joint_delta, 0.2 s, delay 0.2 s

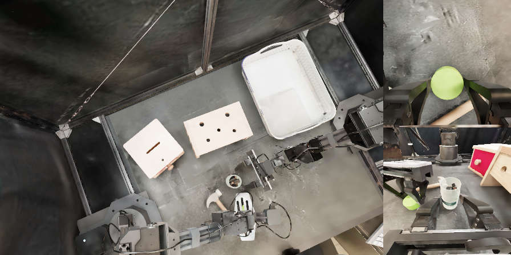R joints 0 31 36 0 -52 0, -6 69 37, -2 97 -25, 100 2 0, 46. L joints -18 14 28 1 34 1, -121 80 15, -8 -25 -96, -95 31 0, 49. Camera 77 207 1058, 15 -7 -99, -40 -92 0

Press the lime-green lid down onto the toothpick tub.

R502498503506508498455 L499481492503525492456
